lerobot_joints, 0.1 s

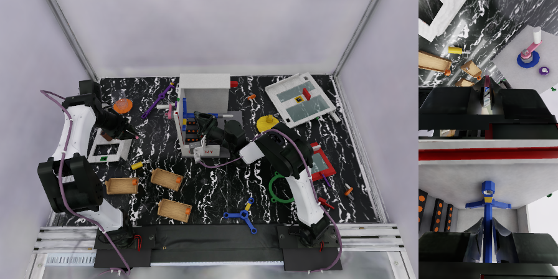R joints 39 127 58 69 -21 -90, 419 71 130, 50 87 -1, 1 0 100, 18. L joints 10 91 78 -62 21 -40, 315 286 173, 31 -31 -90, 67 -60 43, 9. Camera -183 11 959, 52 1 -86, 0 -100 -1
{"right_j1.pos": 38.5, "right_j2.pos": 127.2, "right_j3.pos": 57.7, "right_j4.pos": 68.6, "right_j5.pos": -21.5, "right_j6.pos": -89.8, "right_grip.pos": 21, "left_j1.pos": 9.7, "left_j2.pos": 90.5, "left_j3.pos": 78.2, "left_j4.pos": -62.5, "left_j5.pos": 20.8, "left_j6.pos": -40.5, "left_grip.pos": 11}

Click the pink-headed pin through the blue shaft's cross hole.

{"right_j1.pos": 39.9, "right_j2.pos": 127.6, "right_j3.pos": 58.3, "right_j4.pos": 68.6, "right_j5.pos": -20.1, "right_j6.pos": -90.3, "right_grip.pos": 0, "left_j1.pos": 9.5, "left_j2.pos": 97.9, "left_j3.pos": 88.2, "left_j4.pos": -71.7, "left_j5.pos": 28.8, "left_j6.pos": -52.0, "left_grip.pos": 0}
